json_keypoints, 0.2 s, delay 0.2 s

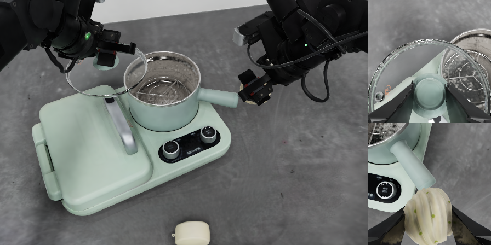R 351 -173 170, 38 22 -90, 49 -87 -1, 44. L 450 95 213, 54 -26 -80, -42 -91 1, 30. Camera -41 33 620, 60 -11 -79, -18 -98 0
{"right": {"points": [305.9, -199.5, 278.3, 335.4, -144.9, 170.6, 366.9, -200.8, 170.1]}, "left": {"points": [384.5, 126.3, 308.6, 439.1, 72.0, 213.2, 460.4, 117.6, 212.7]}}

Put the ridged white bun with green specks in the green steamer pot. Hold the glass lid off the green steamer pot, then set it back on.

{"right": {"points": [331.5, -158.2, 289.6, 372.2, -122.7, 181.9, 382.2, -140.0, 181.8]}, "left": {"points": [385.7, 170.4, 316.4, 453.7, 136.7, 223.0, 460.1, 155.7, 222.9]}}
